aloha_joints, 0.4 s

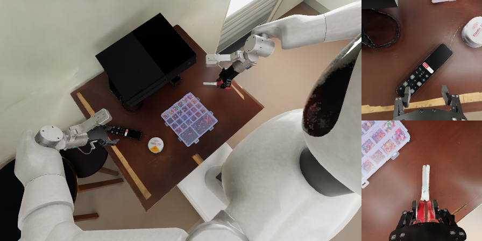R joints 93 72 -123 -115 70 42 7, 350 -226 61, 20 27 -94, 80 -61 0, 29. L joints -82 48 114 -55 -41 -15 -67, 458 305 64, -4 -50 -87, -100 6 0, 59. Camera 142 185 800, 23 -19 -95, -63 -78 0
[-1.429, 0.845, 1.993, -0.956, -0.722, -0.262, -1.161, 0.84, 1.622, 1.262, -2.155, -2.014, 1.229, 0.728, 0.118, 0.42]

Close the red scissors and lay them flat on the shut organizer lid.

[-1.429, 0.845, 1.993, -0.956, -0.722, -0.262, -1.161, 0.85, 1.626, 1.263, -2.152, -2.015, 1.230, 0.728, 0.115, 0.24]
